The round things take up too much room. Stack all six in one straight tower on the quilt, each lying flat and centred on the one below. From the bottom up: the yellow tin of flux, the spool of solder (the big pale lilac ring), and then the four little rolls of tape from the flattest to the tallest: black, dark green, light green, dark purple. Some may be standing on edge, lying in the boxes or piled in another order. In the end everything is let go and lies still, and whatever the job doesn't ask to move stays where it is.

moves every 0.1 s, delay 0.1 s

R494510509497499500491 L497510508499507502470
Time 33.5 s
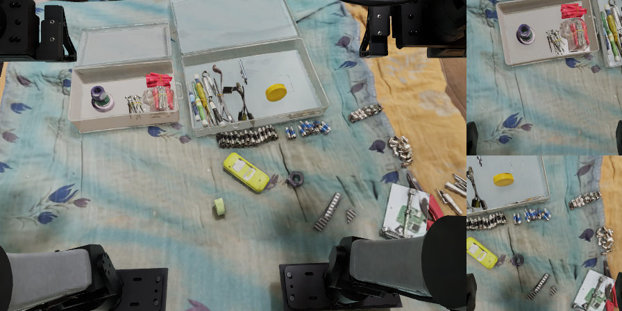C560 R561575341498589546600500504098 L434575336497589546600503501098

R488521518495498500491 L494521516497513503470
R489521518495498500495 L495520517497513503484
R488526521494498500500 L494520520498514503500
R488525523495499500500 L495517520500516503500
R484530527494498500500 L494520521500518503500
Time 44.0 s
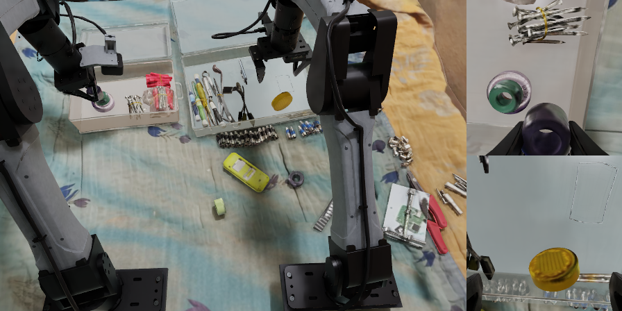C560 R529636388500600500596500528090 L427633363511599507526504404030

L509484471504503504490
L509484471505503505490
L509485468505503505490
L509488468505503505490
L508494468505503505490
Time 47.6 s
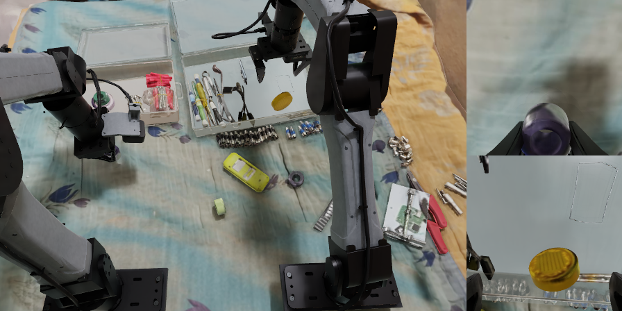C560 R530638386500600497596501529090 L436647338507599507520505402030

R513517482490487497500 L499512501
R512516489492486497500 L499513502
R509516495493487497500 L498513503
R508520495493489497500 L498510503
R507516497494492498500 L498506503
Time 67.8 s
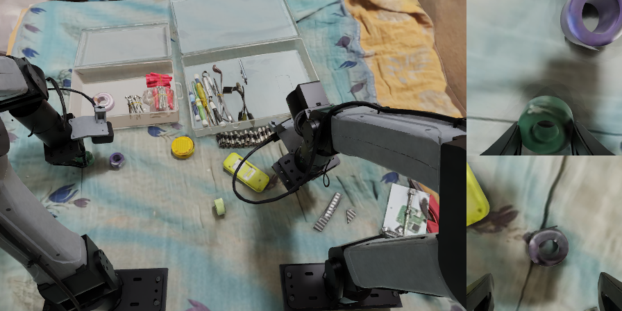C560 R539648327501598519584489553074 L417652337505600504536502407035

R498496501 L498501495
R499497501 L498501495
R499497501 L498501495
R499497501 L499501495
R499497501 L499501495
R499497501 L499501495
R499497501 L498500496
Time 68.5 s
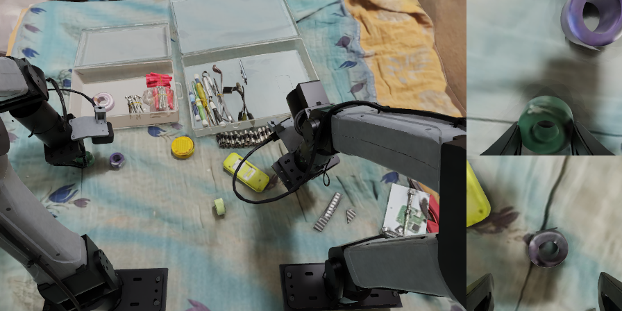C560 R539648327500598519583489555074 L417653337505600504536502407035

R499497500 L498500496
R499497500 L499500496
R499497500 L499500496
R499497500 L499500496
R499497501 L499500497
R499497501 L499500497
R499498501 L499500497
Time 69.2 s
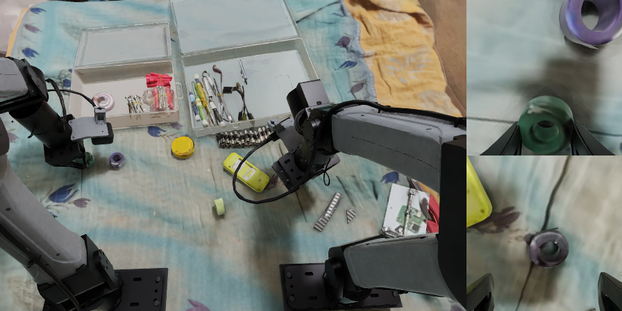C560 R539648327500598519583489555074 L417653337505600504536502407035

L499500497
L499500497
L499499498
hold
hold
hold
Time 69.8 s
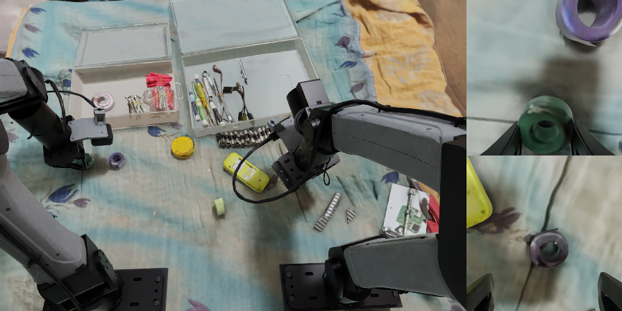C560 R539647327500598519583489555074 L417653336505600503536501407035

hold
hold
hold
hold
L500499500499500500532
L500499500499500500532
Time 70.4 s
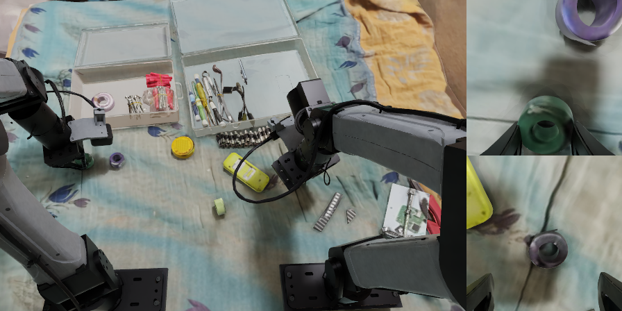C560 R539647327500598520583489555074 L417653336505600503536501407052

L500499500499500500528
hold
hold
L499499502
L499499503
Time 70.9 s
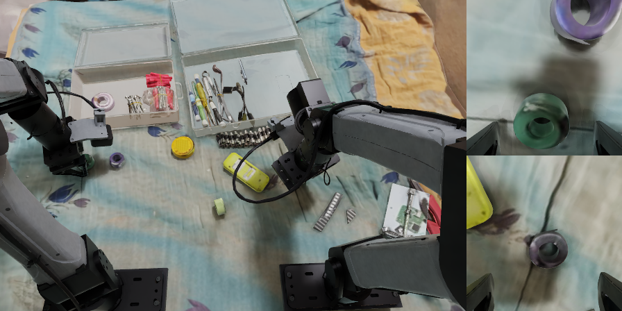C560 R539647327500598520583489555074 L417653335506600502536500407066

L499488503
L499477502
L499460504502500502500
L499447504503501503500
L501440516503502504525
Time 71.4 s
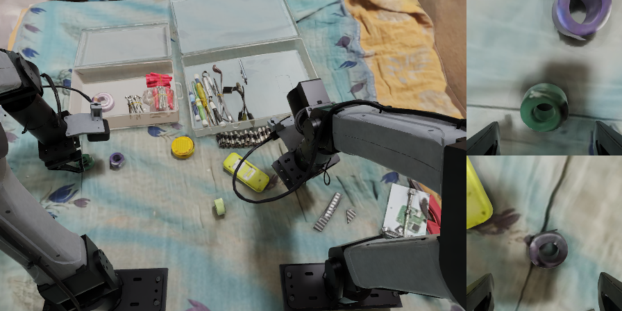C560 R539647327500598520583489555074 L416645337504600503536501407066

L503441526502502504525
L507460534500502503513
L510478535498501501500
L510496532495500500500
L508503533496499501500
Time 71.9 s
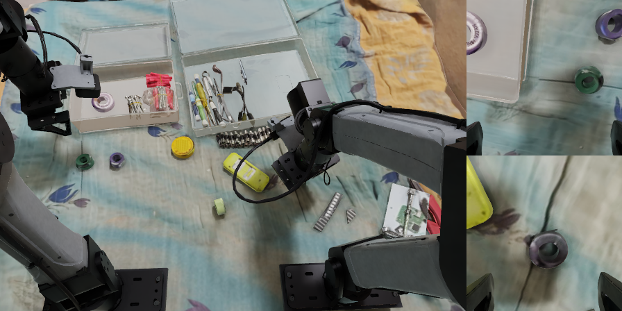C560 R539647327500598520583489555074 L416627352499600508531508405091

L507502538
L506501539500499502500
L506505542500499503500
L507509541500499503500
L507511538
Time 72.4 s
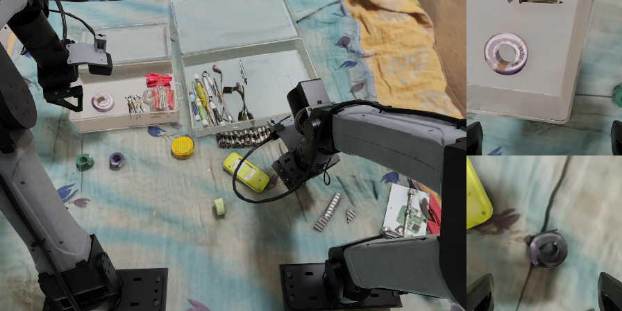C560 R539647327500598520583489555074 L418628369496600508529509405091

L505519531500499502500
L504524524500499502500
L503526519
L502523520502499502500
L502519518504499503500
